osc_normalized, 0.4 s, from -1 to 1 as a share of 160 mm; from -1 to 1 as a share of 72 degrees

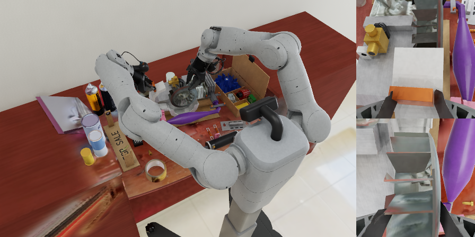R 501 3 232, 10 41 -91, -98 22 -1, 46. L 537 170 278, 5 -66 -75, -99 9 -14, 37. Camera -363 525 1178, 57 -31 -76, -48 -88 0

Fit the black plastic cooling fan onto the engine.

[0.015, -0.007, -0.076, 0.000, 0.000, 0.000, 0.98, 0.000, 0.000, 0.000, 0.000, 0.000, 0.000, 0.28]
